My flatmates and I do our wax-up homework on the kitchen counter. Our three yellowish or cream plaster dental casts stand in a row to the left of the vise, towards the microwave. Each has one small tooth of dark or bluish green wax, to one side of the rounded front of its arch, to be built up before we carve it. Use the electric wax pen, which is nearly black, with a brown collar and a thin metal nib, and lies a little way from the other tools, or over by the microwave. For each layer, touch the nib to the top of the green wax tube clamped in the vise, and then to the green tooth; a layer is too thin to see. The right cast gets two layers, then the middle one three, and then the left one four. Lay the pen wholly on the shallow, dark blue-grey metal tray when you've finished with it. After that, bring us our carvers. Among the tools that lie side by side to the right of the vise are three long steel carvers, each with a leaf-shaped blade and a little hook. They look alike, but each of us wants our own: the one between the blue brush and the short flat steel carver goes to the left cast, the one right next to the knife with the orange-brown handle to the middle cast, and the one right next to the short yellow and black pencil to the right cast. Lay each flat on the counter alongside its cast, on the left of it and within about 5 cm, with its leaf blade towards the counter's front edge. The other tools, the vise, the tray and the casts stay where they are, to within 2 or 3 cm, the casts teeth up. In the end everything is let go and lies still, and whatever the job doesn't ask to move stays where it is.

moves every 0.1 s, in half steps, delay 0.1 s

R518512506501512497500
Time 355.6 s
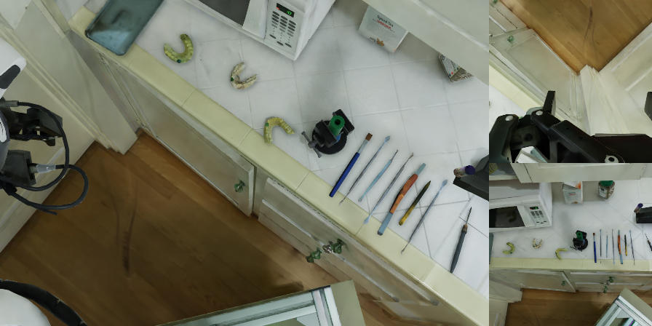C576 R422685302501600502401501489088e483588202

R534524509504524494500
R569548519507546491500
R597566529512562486500
R619580535515576485500
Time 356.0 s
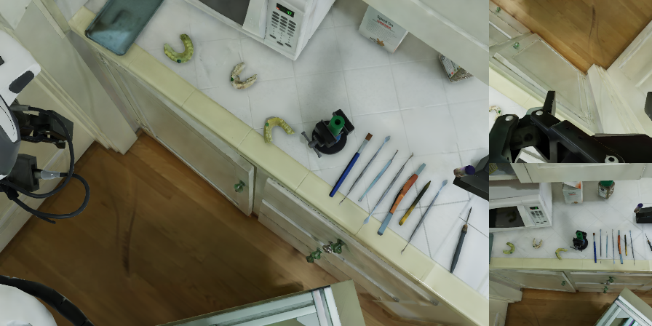C576 R430691305505600503401504513088e482588202

R630586534519584483500
R633588533520588485500
R633586533522590486500
R632584531522590491500
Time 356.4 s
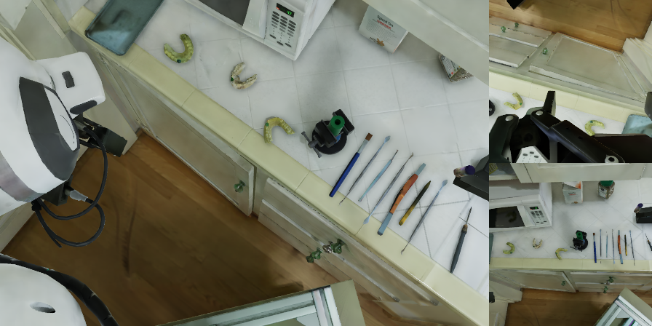C576 R447702310513599506414508550088e478588204

R631584532523590493500
R630582530522592495500
R628582531523594497500
R627578529520596500500
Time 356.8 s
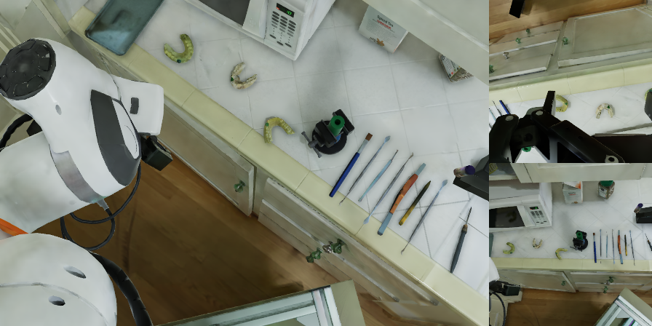C576 R467714314519598509447503585088e475588210

R625578530519596505500
R623574529516598508500
R618574528515598511500
R614570524511600515500
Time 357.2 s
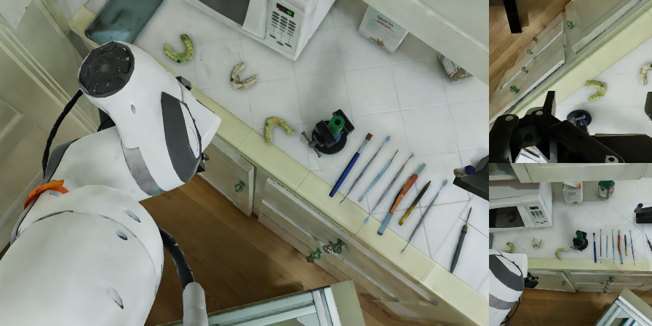C576 R489726318520598506502493600088e477588224

R609564526506600519500
R610562523504600520500
R614562519504600520500
R620568502503598518500
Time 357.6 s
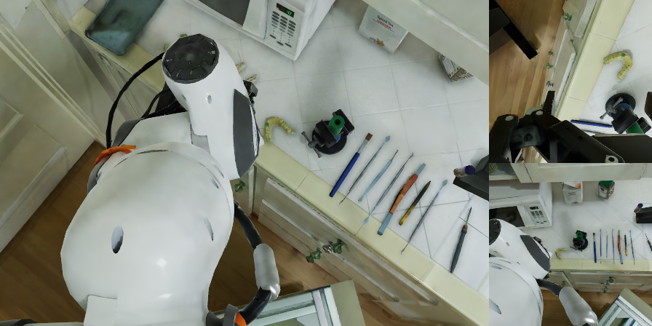C576 R507734319513599500551494586088e486589236

R622574486505596517500
R623578463509588516500
R621580447513582514500
R617580427516570513500
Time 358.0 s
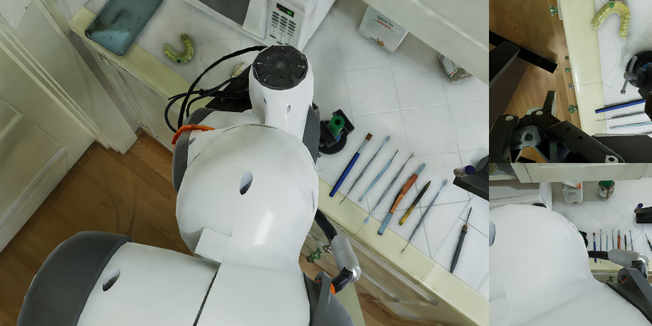C576 R525744314506600499580496559088e496592243

R612580410520560511500
R604576391524548510500
R601574379526538506500
R601568375528532504500
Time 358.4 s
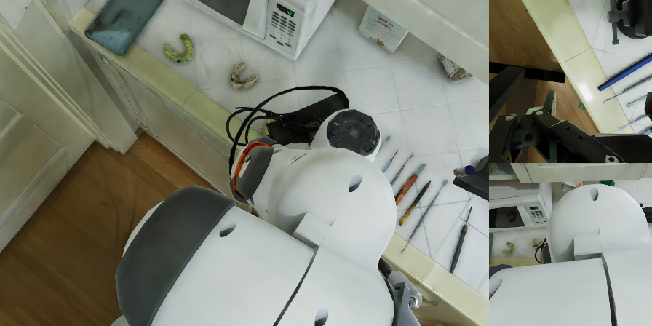C576 R542755300502600509594496534088e511596244

R601566375529530503500
R606560381531534502500
R611556388534536503500
R620544404536540502500
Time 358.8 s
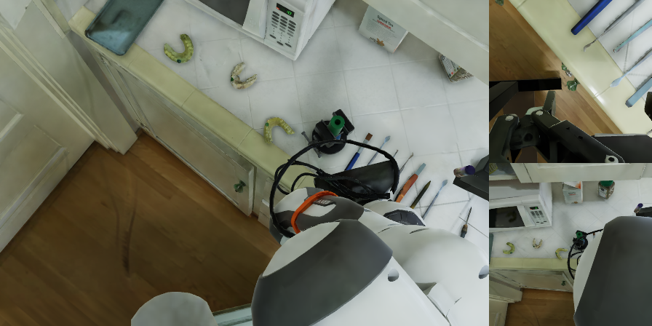C576 R559764279504598522599493515088e530603231

R629534420539544501500
R642516445541552500500
R649502463542558497500
R649494483542558497500
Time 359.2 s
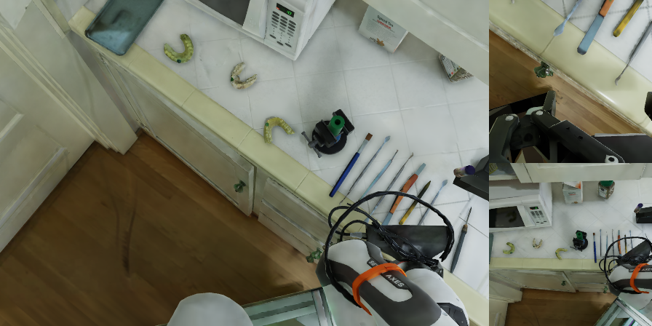C576 R582767264513592538598493483088e543615204

R646492495543556499500
R625498508538546502500
R608506513531538502500
R583516517522526501500
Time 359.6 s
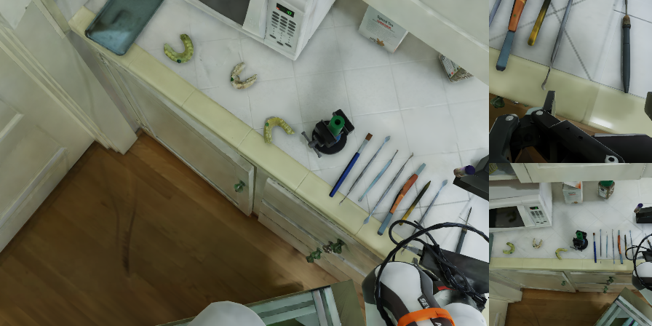C576 R599767262522585547593497462088e546624190

R564520519516518502500
R545518518512510502500
R532514515507508501500
R518508512505504502500
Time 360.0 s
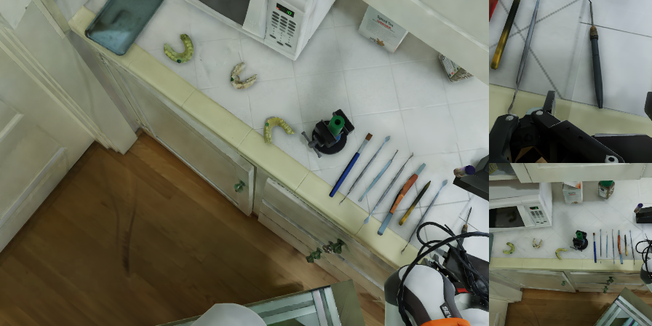C576 R607770264525582551590500456088e549632185

R510504509
R505500507
R502498506
R500498504
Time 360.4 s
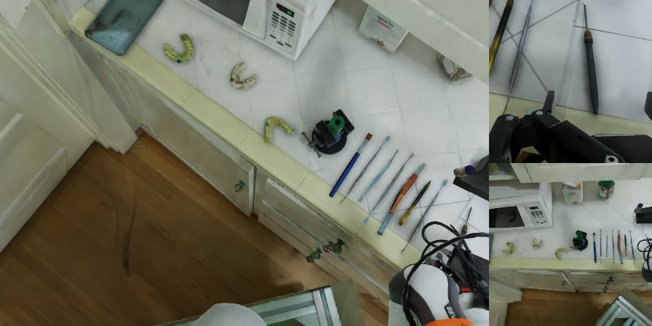C576 R608771264526582551589500455088e550634184

R500498504
R497498503
R499500503
hold
hold
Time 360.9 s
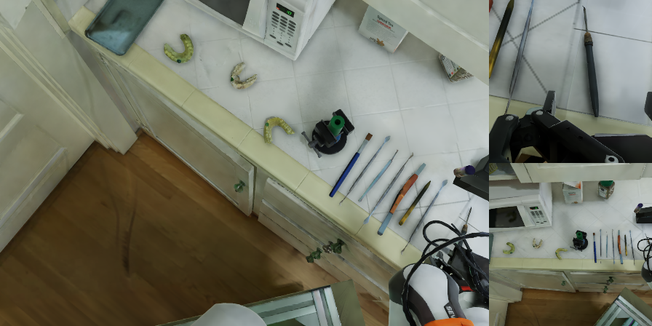C576 R608770265526582552589501455088e550634184

hold
hold
hold
hold
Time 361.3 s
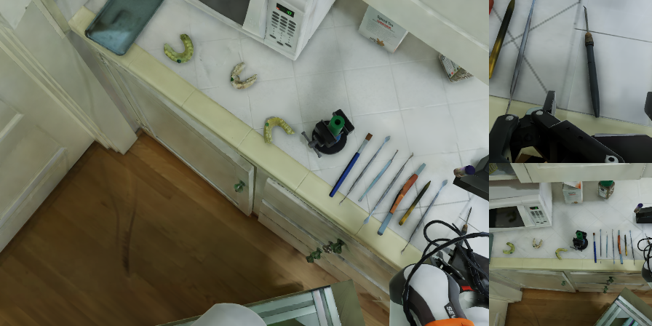C576 R608771265525582552589501455088e550634184

R506500515501498497460
R513500531503494497460
R517504545506492498460
R521508554507490497460
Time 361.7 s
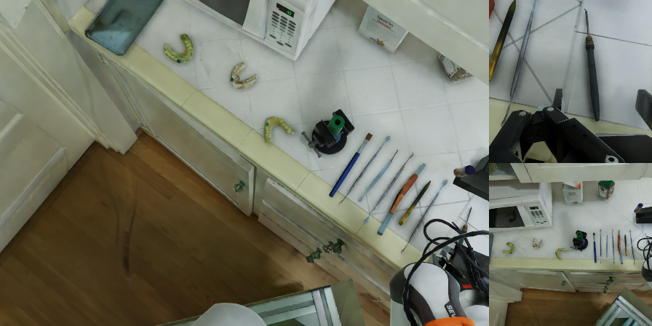C576 R609770267525581553590501457064e551635185

R521514550507492497467
R520520542505494496477
R515524531505494496487
R513526525503494497500
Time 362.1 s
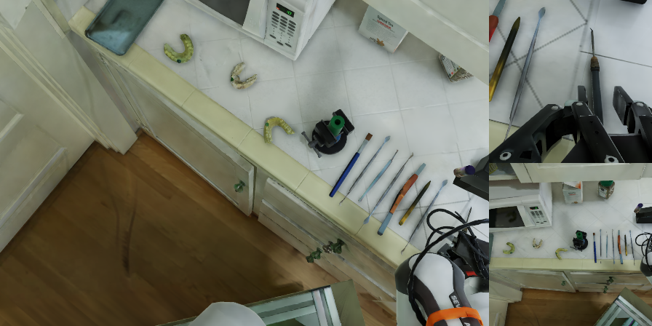C576 R611772274523579556591502460030e553639186

R511526515501496497500
R508526510
R507524506
R505522502498496496500
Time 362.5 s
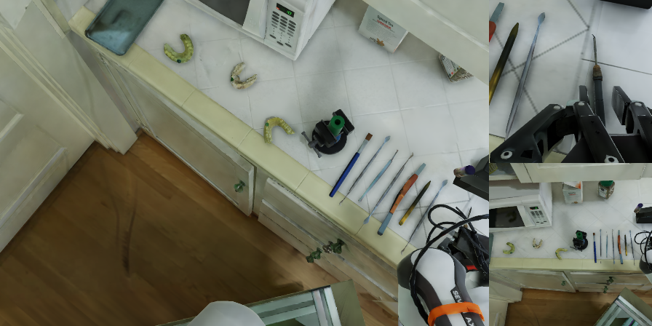C576 R612774276523579557591503460030e555642187

R504518500498496496500
R504518498498496496500
R502514499498496496500
R502512499498496496500
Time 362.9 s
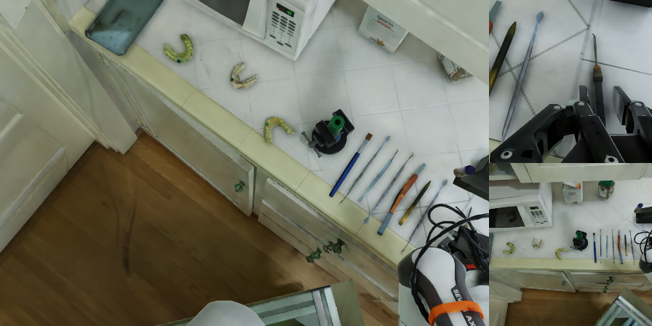C576 R613775277523579557592503460030e555644187

R499510498498496496500
R501510497498496494500
R501508497498496494500
R501508497
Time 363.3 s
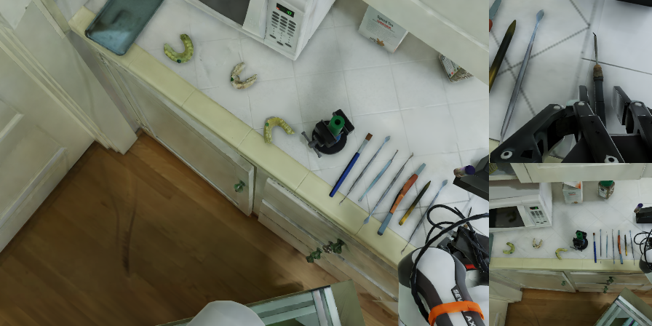C576 R613776276523579557592502461030e556644187

R502504499
hold
hold
hold
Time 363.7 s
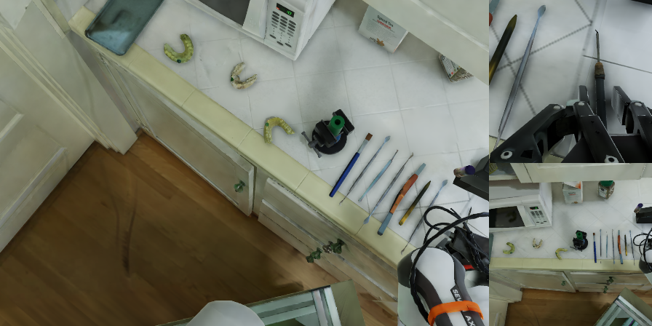C576 R613777276523579557593501462030e556645187

hold
hold
hold
hold
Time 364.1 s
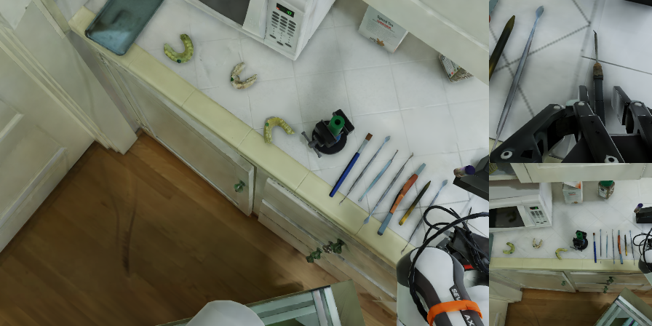C576 R613777276524579557592500462030e556645187

hold
R498502501
R498504501
R498506501
R497506499
R497506499
R497506499
R497506499
R497506499
R497506499
R497506499
R497506499
R497506499
R497506499
R497506499
R497506499
R497506499
R497506499
R497502499
R497500499
R497500499501500502470
R497500499501500502470
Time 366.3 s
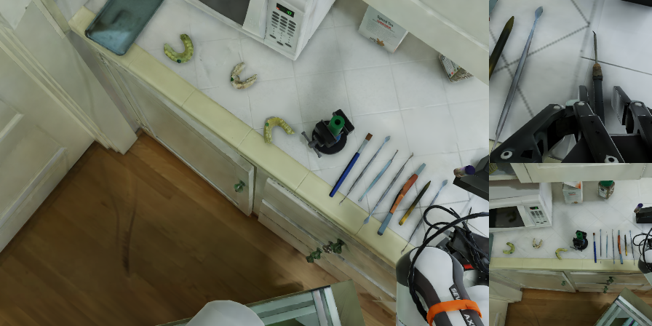C576 R613777277524578557592500461022e556645187

R497496497499500503474
R498496496499500503484
R498496496499500503491
R498496496499500503491
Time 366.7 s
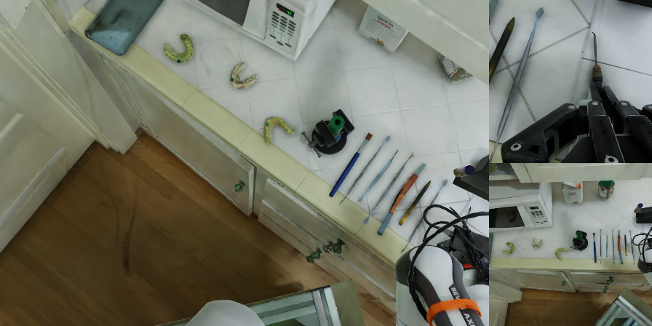C576 R613777277524578557592500461009e556645187

R498496496499500503491
R498496496
R498496496
R498496496
R497496497
R486476493498496501491
R474456489497494499491
R438436491490480491491
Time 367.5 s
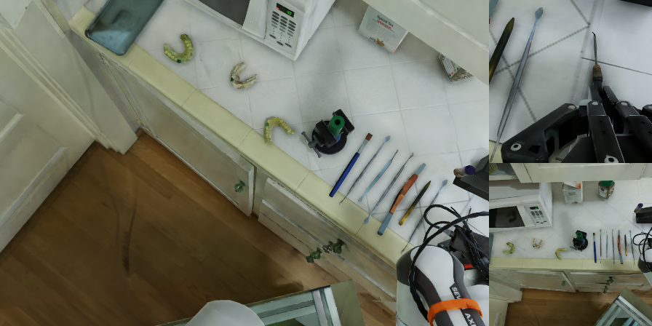C576 R612775276524579557593499462009e555641188

R405420496483470485491
R368422506475454478491
R346428515469442472491
R339440524462430466491
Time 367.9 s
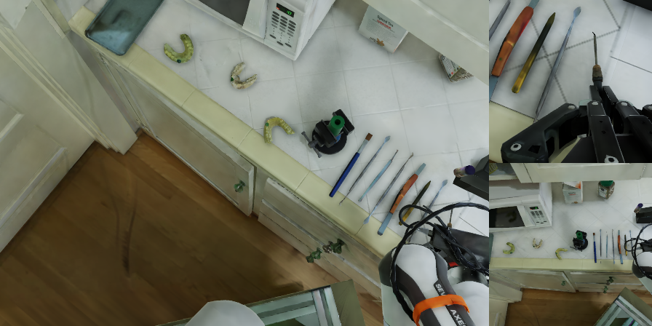C576 R598768277519582554597491480009e552631195

R344448531454424463491
R361450535451418462491
R377448537447414462491
R393444539446410464491
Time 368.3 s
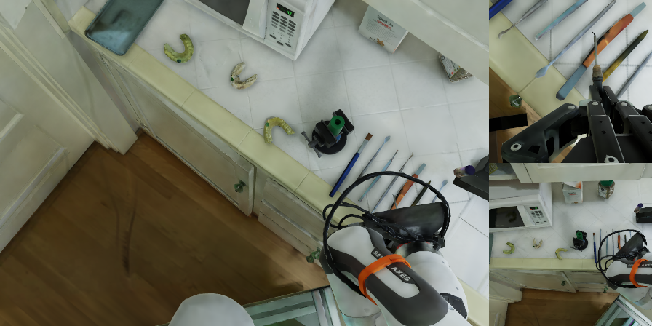C576 R574765283512591540594477524009e544614217

R400444540446408469491
R403446538446406475491
R407448537445404482491
R408452539445400488491e314440585
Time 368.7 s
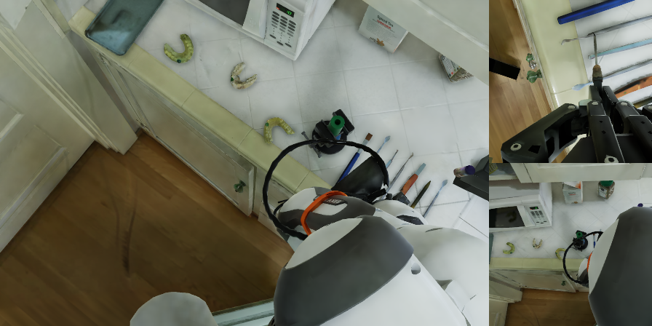C576 R561760290511597520571478567009e525602241

R404456540443392494491e337454556
R401458548444380500491e367464530
R400456557444368502491e394472512
R407452563450360504491e423478498
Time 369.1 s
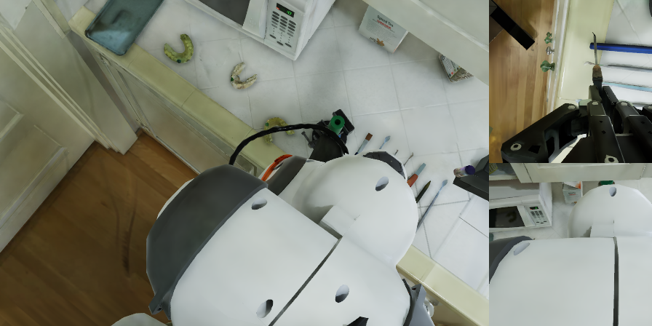C576 R549755296507600502533496594009e506596249

R423452560458364504491
R448456552468370507491
R465462545475372508491
R472464547482372508491
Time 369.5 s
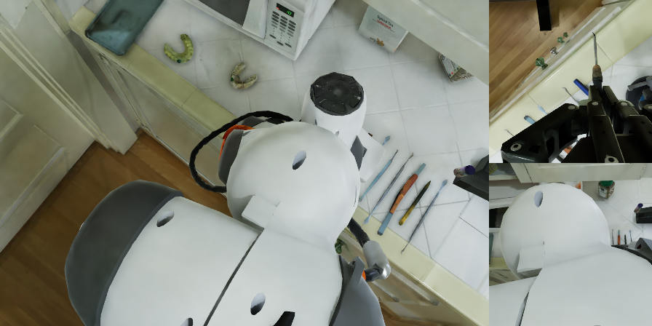C576 R536747307506599490468511594009e497593248

R475464549487372505491
R479462552492374501491
R484460555497374499491
R490458554500376496491
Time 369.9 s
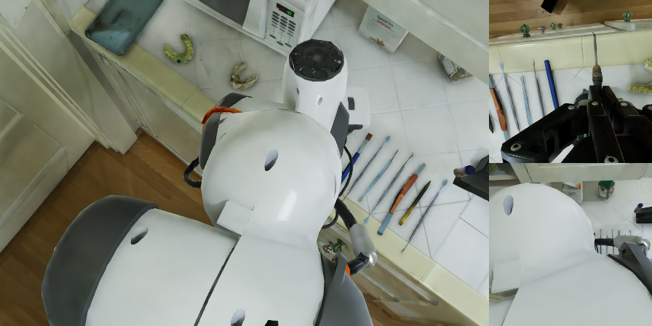C576 R530741317509599493419511558009e495592246

R495458554503376492491
R497460555505376487491
R500464556508376484491
R501472554507376480491
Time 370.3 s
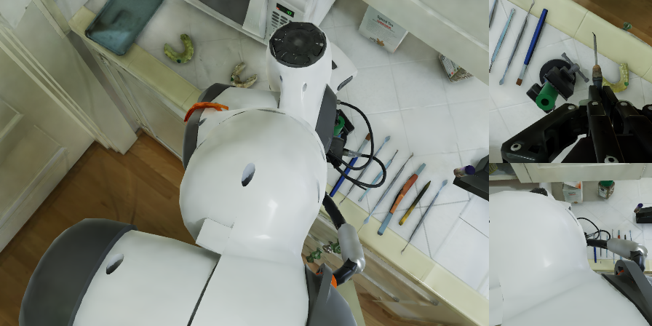C576 R527734327513599503401513502009e493591244

R502478551506376478491
R505488543504380474491
R505496537502382473491
R508506525501396476491
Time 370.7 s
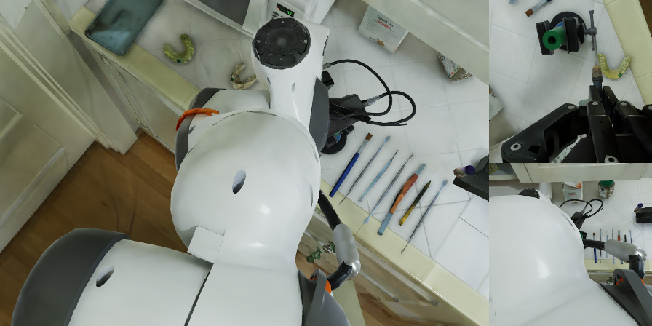C576 R527730335518597515418523448009e492591243

R509516516498410479491
R511526506497428482491
R512534503496440484491
R509536501497454488491
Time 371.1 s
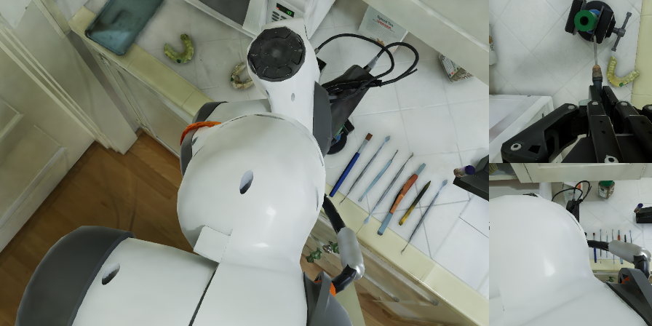C576 R528730337520596521445529422009e493591243

R508536499497464493491
R508530499498476496491
R506526500499482498491
R504520500501486497491
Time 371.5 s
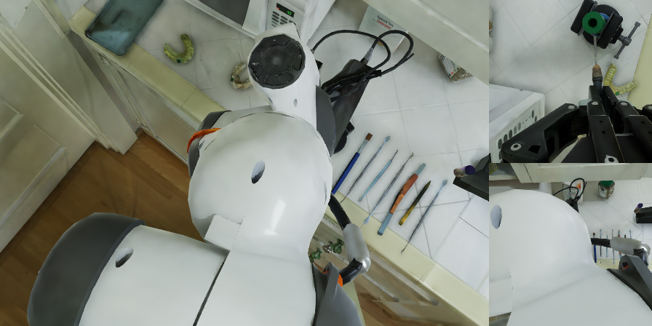C576 R529732336520596521454528416009e494591245

R503518503501488497491
R503518503501490497491
R503518503502490499491
R503516501502494499491
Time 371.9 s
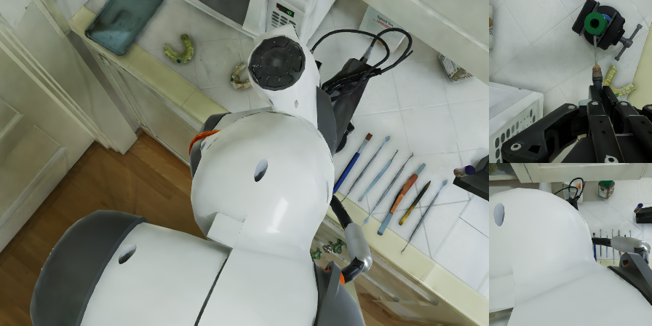C576 R529733336521595522457529414009e495592246

R502514499
R500508500
hold
R497496503
